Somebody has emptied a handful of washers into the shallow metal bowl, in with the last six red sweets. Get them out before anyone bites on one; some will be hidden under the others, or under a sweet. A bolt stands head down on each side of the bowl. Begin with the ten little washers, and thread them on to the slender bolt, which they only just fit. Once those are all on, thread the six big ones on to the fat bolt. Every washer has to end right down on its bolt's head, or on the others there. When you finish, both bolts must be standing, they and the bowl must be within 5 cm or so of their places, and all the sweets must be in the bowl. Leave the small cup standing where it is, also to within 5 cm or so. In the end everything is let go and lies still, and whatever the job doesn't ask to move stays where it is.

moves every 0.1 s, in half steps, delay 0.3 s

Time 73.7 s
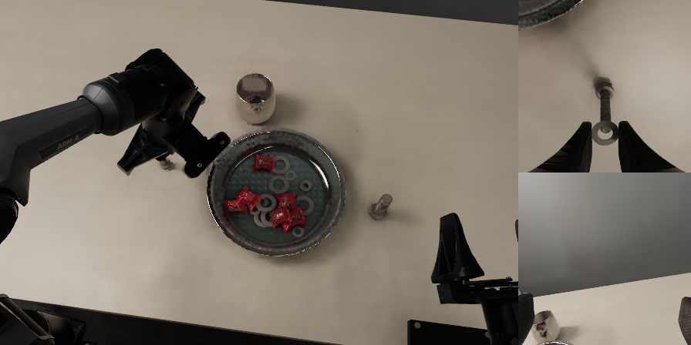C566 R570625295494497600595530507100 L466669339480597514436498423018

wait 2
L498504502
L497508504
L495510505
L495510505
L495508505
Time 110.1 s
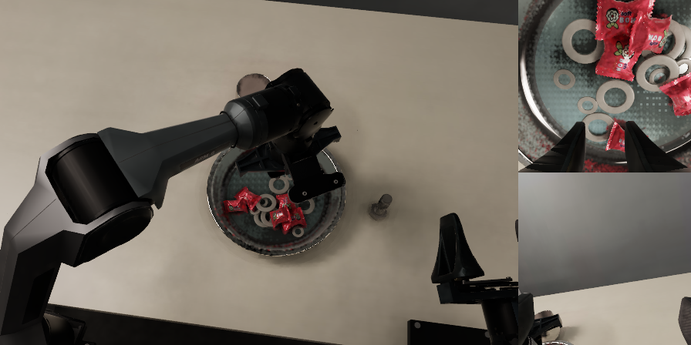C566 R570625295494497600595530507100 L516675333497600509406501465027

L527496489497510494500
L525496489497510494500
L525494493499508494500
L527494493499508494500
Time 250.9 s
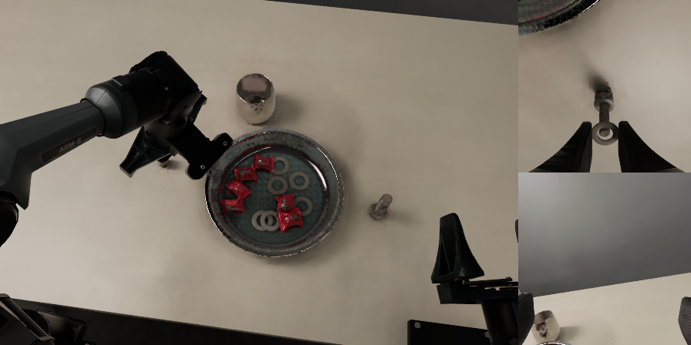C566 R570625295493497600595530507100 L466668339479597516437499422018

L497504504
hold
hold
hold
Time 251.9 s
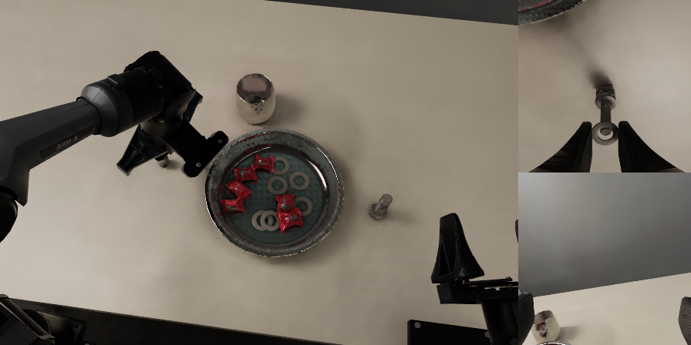C566 R570625295493497600595530507100 L465669340480597516438500422018

L493508505
L493510505
L493508507
L493508507
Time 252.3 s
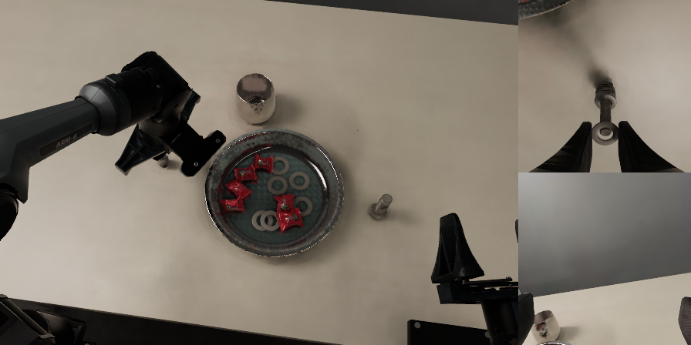C566 R570625295493497600595530507100 L464670341480597516438500422018

L495506507
L495506505
L496504502
L496502502
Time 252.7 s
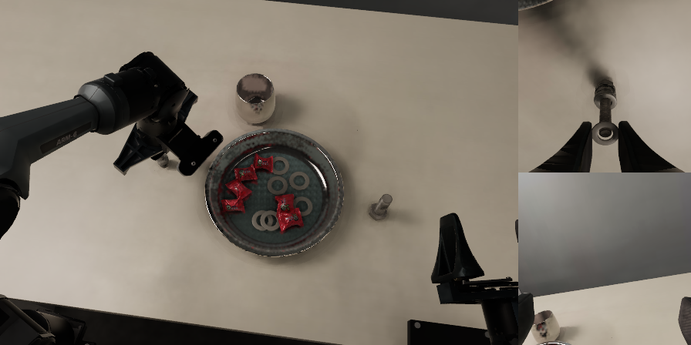C566 R570625295493497600595530507100 L463672342481597516438500421018

L498504500
L500506500
L500510500
L500514498
L500514498
L500500500
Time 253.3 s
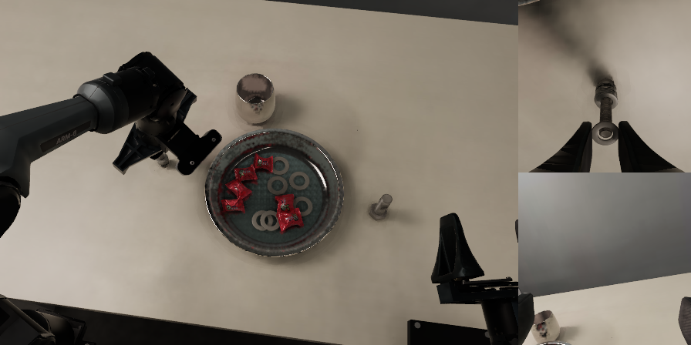C566 R570625295493497600595530507100 L462672342481597516438501422018

L500500500500500500500
hold
hold
L500498498
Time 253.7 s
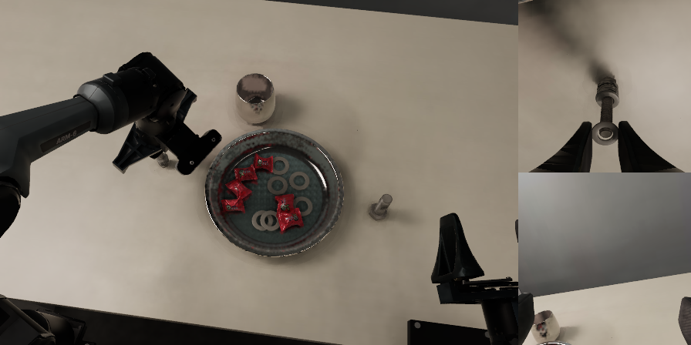C566 R570625295493497600595530507100 L462672343481597517438501422018

L501494496
L503486496
L507478495
L520468483
L531460476
L537458471500500500500
L535462473
L524472481
L509484493
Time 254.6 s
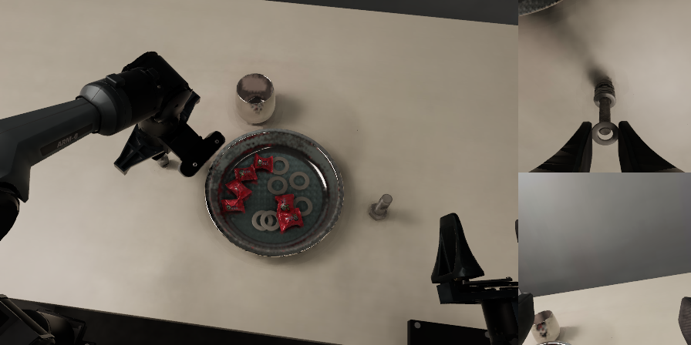C566 R570625295493497600595530507100 L464670341479597516437500422018

L500492502
L497496506
L497498506
L495500507
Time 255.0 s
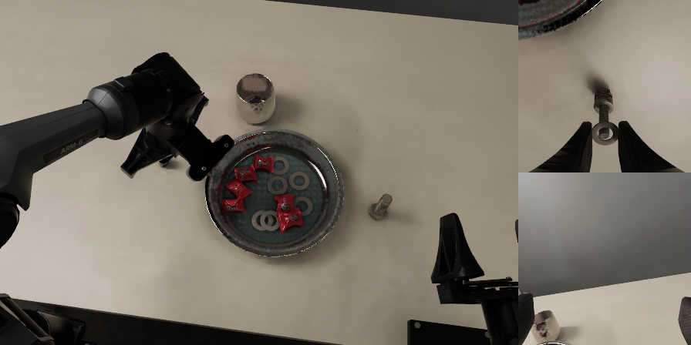C566 R570625295493497600595530507100 L467668338479596515437498422018

L493504509
L491506509
L493506507
L497504504
hold
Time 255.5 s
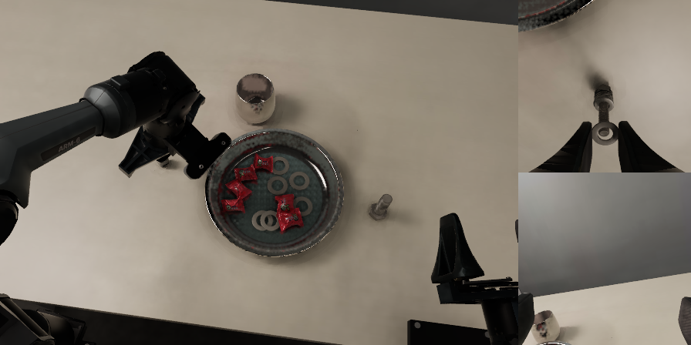C566 R570625295493497600595530507100 L466668339479597516438499422018

hold
hold
hold
L499504504
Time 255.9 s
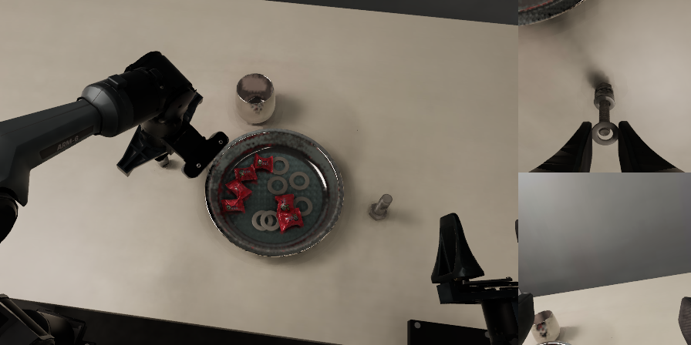C566 R570625295493497600595530507100 L465669340480597516438500422018

L495508507
L495506507
L495506505
L495508505
L493508505
L493510507
L493508505
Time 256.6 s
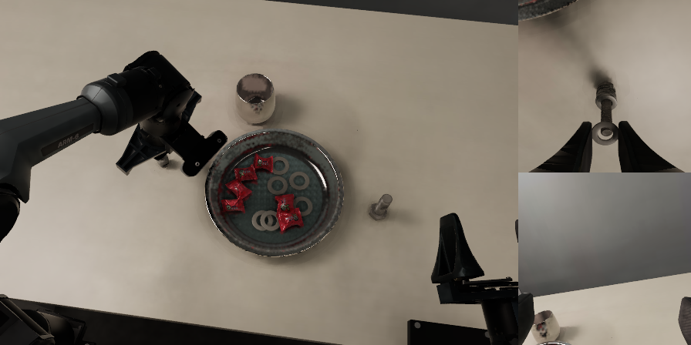C566 R570625295493497600595530507100 L464670341480597516438500422018

L493508505
L493506505
L493506505
L495504505
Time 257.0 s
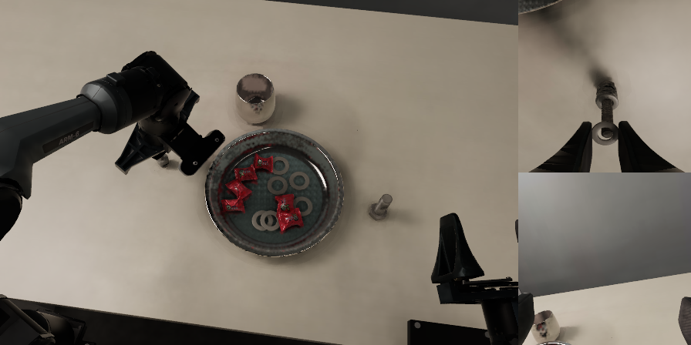C566 R570625295493497600595530507100 L463671342480597516438500422018

L496502502
L498504500
L500508500
L500512498
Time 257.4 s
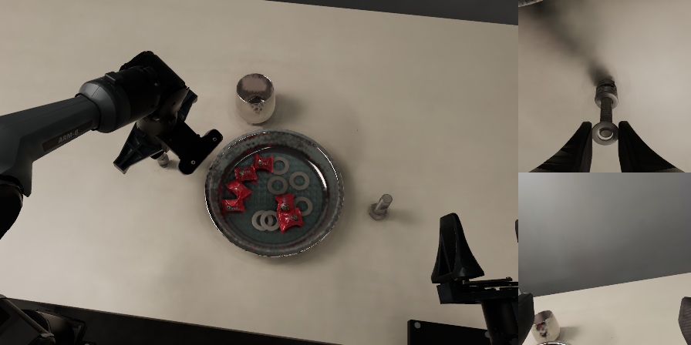C566 R570625295493497600595530507100 L463672343480597516438500421018

L500514498
L500512498
L500504500
hold
hold
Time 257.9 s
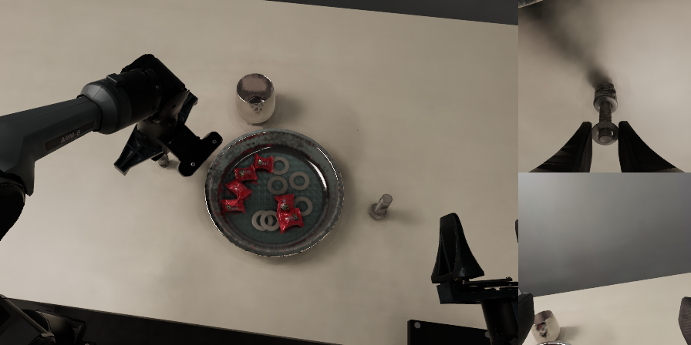C566 R570625295493497600595530507100 L462674342480597515438500422018

hold
R500500500500500500460 L500504500
R500500500500500500460 L500508500
R500500500500500500460 L500512500
R500500500500500500477 L500516500
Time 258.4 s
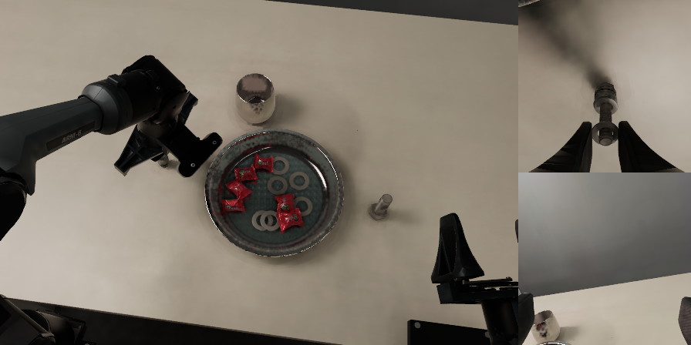C566 R570625295493497600595530507093 L462674342480597516438500422018

R500500500500500500490 L500516500
L500514500
L500508500500500500514
L500504500500500500509
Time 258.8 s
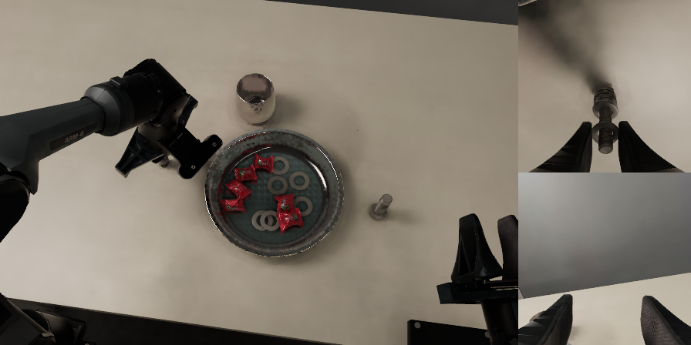C566 R570625295493497600595530507046 L462676342480597516438500422018

L500502500500500500505
hold
hold
hold
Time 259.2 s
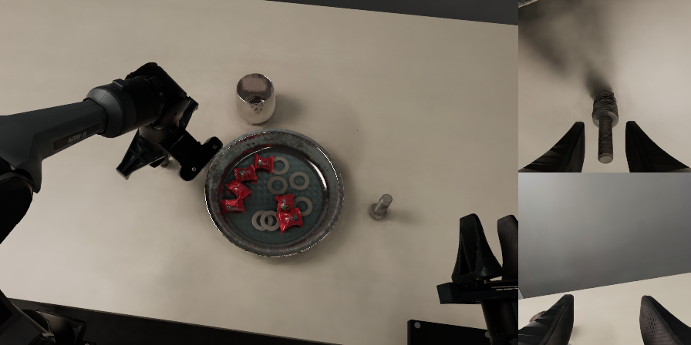C566 R570625295493497600595530507045 L462677342480597516438500422028

L504470498
L507440495
L507442495
L503436490501494494500
L498440480499486488500
L489444475496474482500
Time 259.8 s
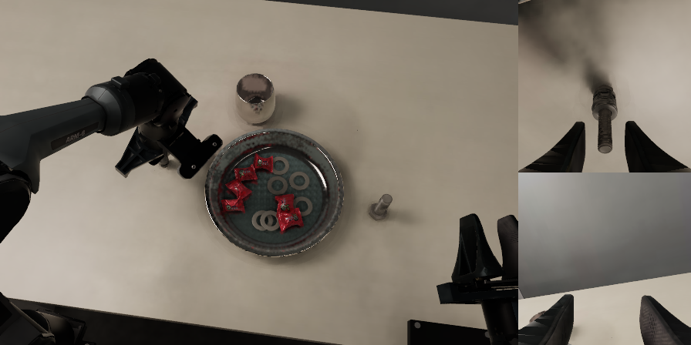C566 R570625295493497600595530507045 L462674343479597516438499421027

L482452472494468481500
L478458470491462479500
L478462469491460479500
L485474474492472485500
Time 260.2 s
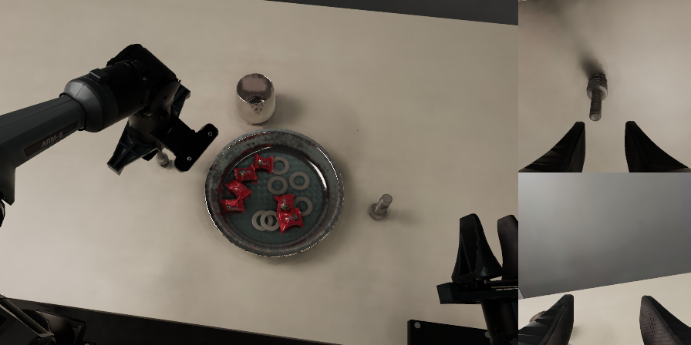C566 R570625295493497600595530507045 L461667340482598513444501417027

L487478473492476487500
L487478475492476487500
L487476475492474487500
L492480481495482489500
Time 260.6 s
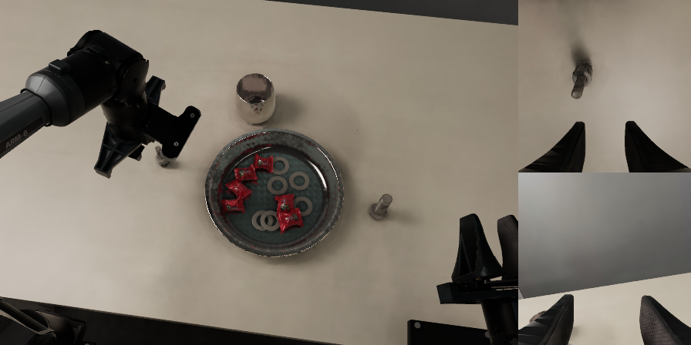C566 R570625295493497600595530507045 L457662337489599507461502408027

L494484483495484491500
L494484483495486491500
L492482481495484491500
L492480481495482491500
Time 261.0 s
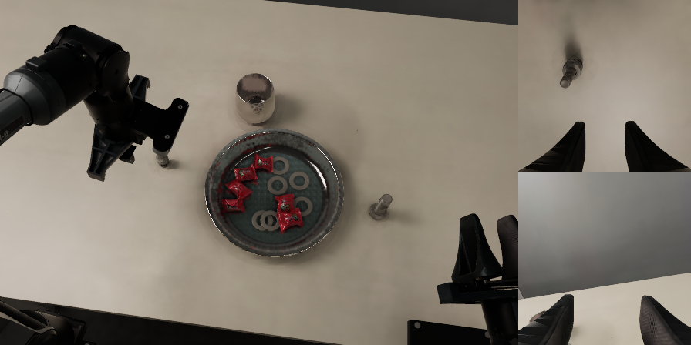C566 R570625295493497600595530507045 L455660335493600504470501405027

L494480481495482491500
L496484484495488493500
L500488488497492494500
L503490490497496494500
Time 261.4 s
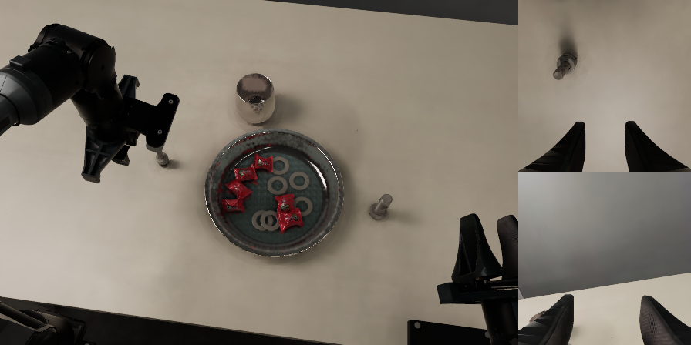C566 R570625295493497600595530507045 L453659333497600501479500402027

L503490492
L503490492
L503490492
L503492494
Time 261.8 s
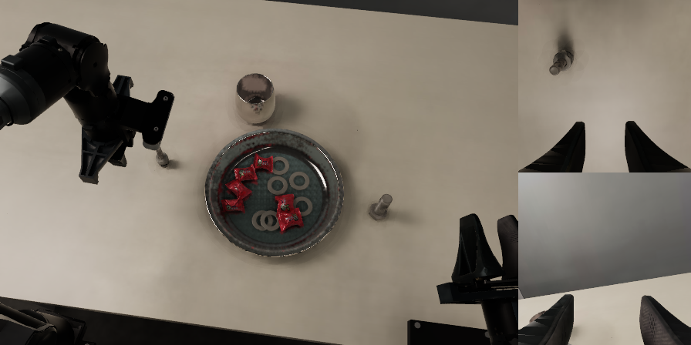C566 R570625295493497600595530507045 L453658332498600500482499402027

L501496496
hold
hold
hold
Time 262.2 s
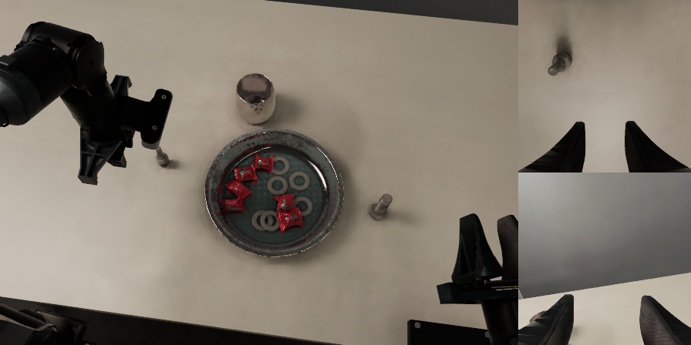C566 R570625295493497600595530507045 L453657332499600499483499401027

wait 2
R496498502495498495500
R491496507492496485500
R485494510487494475500
R480492515482490466500
R474492519477486459500
R469494526474482451500
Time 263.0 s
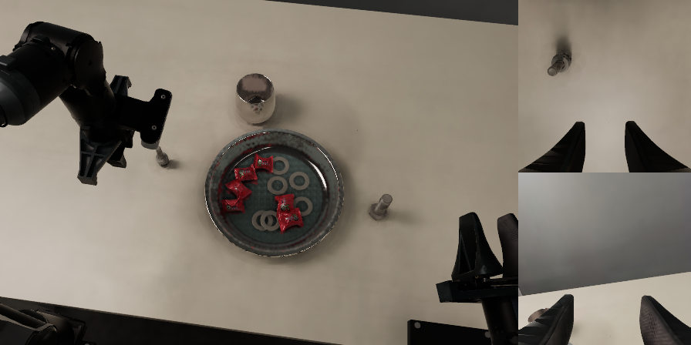C566 R570625296493499600596528507045 L453657331500600499483499401027

R466496531471478443500
R462498537470474437500
R459502541469468433500
R455508546469464429500
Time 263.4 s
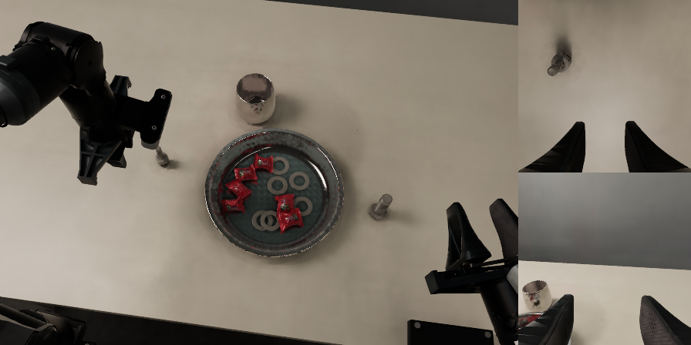C566 R566623299486514598599507513045 L453657331500600499483499401027

R452514550469458427500
R448522555466450426500
R443528558466444426500
R439538558467440428500
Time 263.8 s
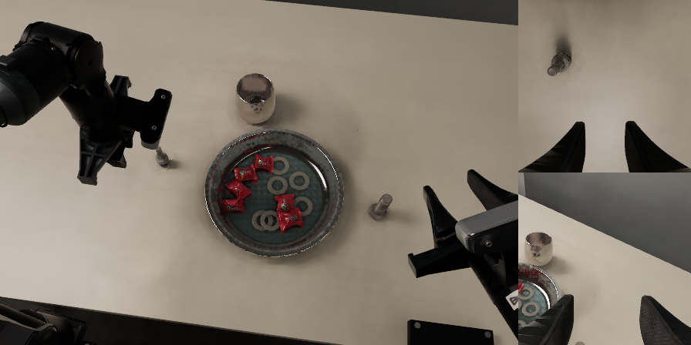C566 R559622306480537591592475531045 L453657331500600499483499401027

R437548558467436430500
R439560558469432431500
R440568554469428433500
R440578548470426435500
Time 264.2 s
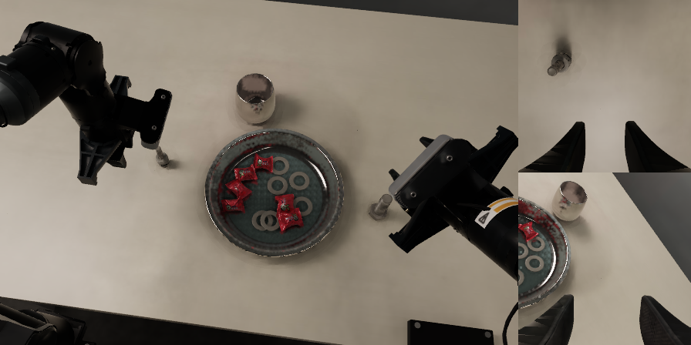C566 R550626316474562574562452562045 L453657331500600499483499401027

R441582544468424439500
R444588537469424445500
R449594531469426449500
R454596520470426455500
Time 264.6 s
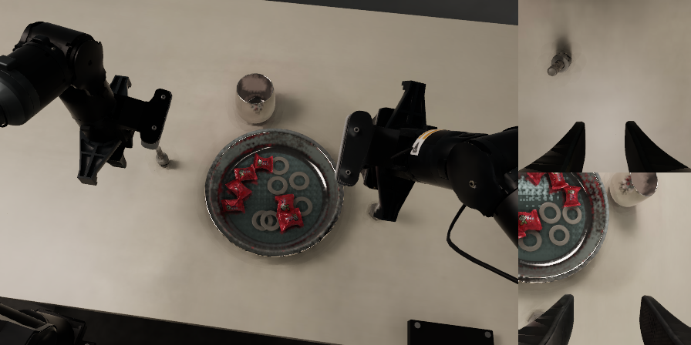C566 R539638327476583550513452587045 L453657331500600499483499401027

R459594513471430459500
R465590508471434465500
R470584504472440469500
R476578499474448473500
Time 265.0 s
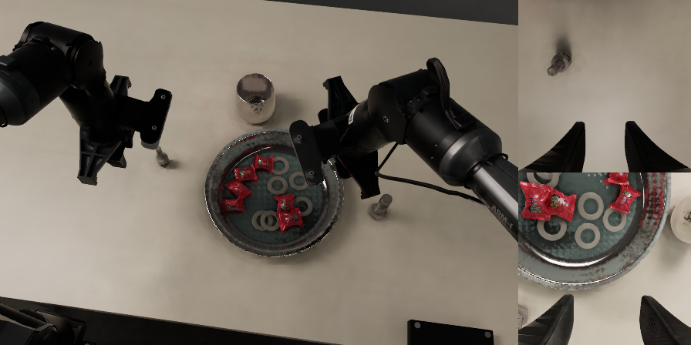C566 R530654333484595526465470589045 L453657331500600499483499401027

R481568492477454477500
R487554492482462482500
R491540491484472486500
R497524490489482491500
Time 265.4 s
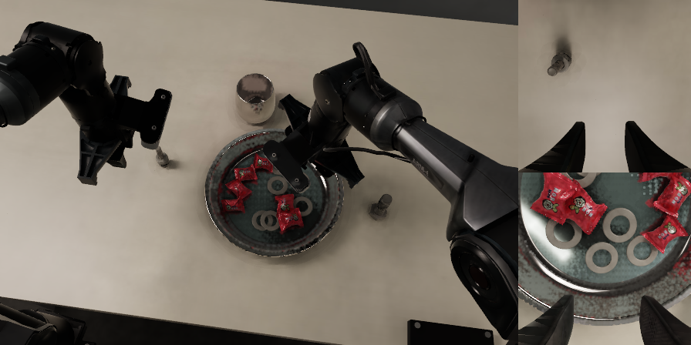C566 R524668335493599510435488575045 L453657331500600499483499401027

R501512492493490495500
R503504492496494497500
R503500494
R503500494
